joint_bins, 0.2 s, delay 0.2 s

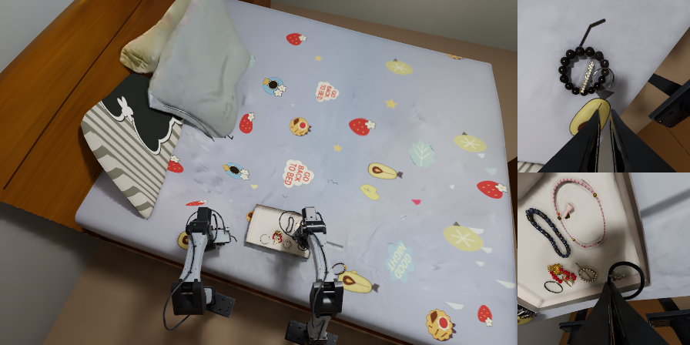R joints 20 114 95 -71 -6 42, 348 -83 98, -5 10 -99, -38 -92 -8, 3. L joints 18 82 60 -68 0 78, 220 303 108, 0 0 -100, -87 -50 0, 16. Camera 42 16 1375, 41 13 -90, 31 -95 0

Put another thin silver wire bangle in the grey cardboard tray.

131 133 127 129 132 116 0 121 112 107 146 124 143 40
